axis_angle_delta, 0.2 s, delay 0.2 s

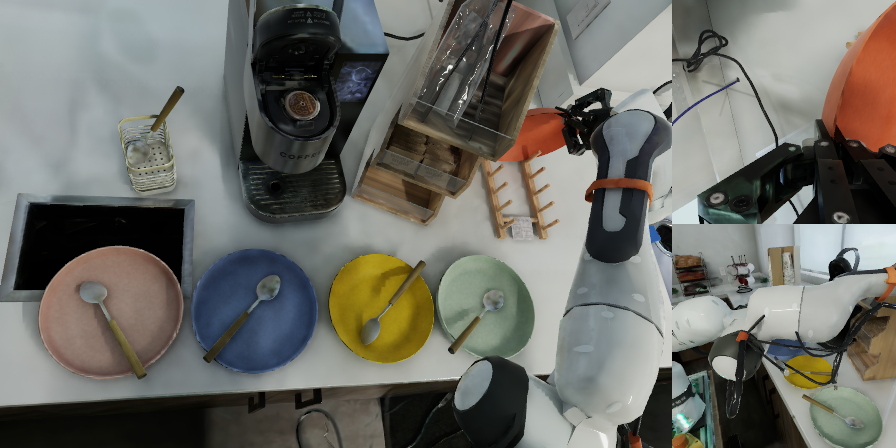R 810 -486 187, 76 9 -64, -65 15 -75, 3. Camera 300 201 864, 36 -27 -89, -10 -96 25

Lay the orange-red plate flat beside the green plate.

position: 0.0 -0.2 0.2; rotation: 0.87 0.10 0.48 0.8; gripper: 0.0
